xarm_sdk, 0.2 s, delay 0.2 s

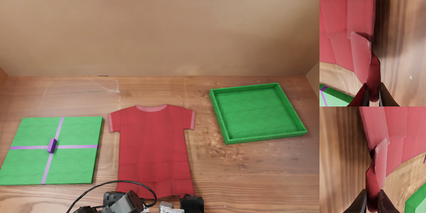R 157 -86 79, 63 5 -77, 77 3 63, 10. L 151 133 83, 43 -3 -90, -90 4 -44, 10. Camera 62 5 783, 55 0 -83, -1 -100 0
right.set_servo_cartesian([157.1, -86.5, 78.6, 140.7, -1.0, 93.0])
right.set_gripper_position(91)
left.set_servo_cartesian([151.0, 132.6, 83.4, -154.2, -0.7, -93.0])
left.set_gripper_position(91)

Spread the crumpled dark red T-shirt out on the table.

right.set_servo_cartesian([148.8, -89.6, 65.7, 141.8, -0.2, 91.4])
right.set_gripper_position(0)
left.set_servo_cartesian([144.9, 141.5, 72.5, -151.4, -0.6, -89.2])
left.set_gripper_position(0)
